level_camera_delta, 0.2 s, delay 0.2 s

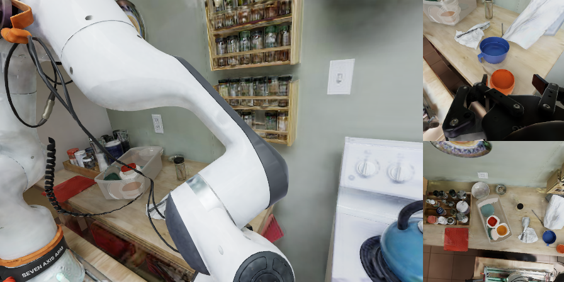R -30 407 413, -18 57 80, 98 0 22, 88. Camera 508, -3 35 94, 100 10 0

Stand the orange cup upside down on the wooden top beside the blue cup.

R496496500499500501499
